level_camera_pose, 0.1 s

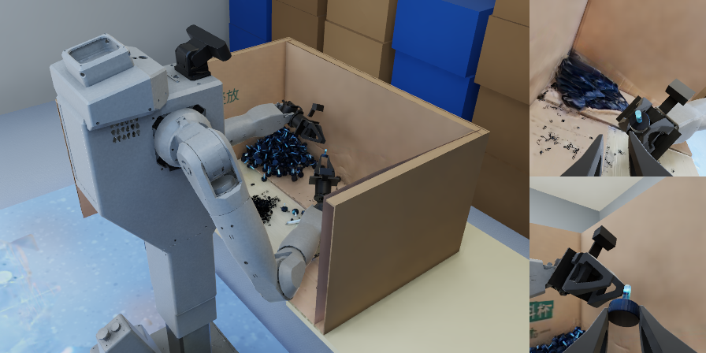R 215 1083 1695, 8 -54 84, 100 3 -7, 23. L 209 1054 1779, 57 14 -81, -69 -45 -56, 20. Camera 1305, 0 56 83, 100 0 0
R554771674508446584600503493023 L552764695557514419431455444020

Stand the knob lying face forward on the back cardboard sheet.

R557770675506441581600502494012 L553762694555512417429454447020
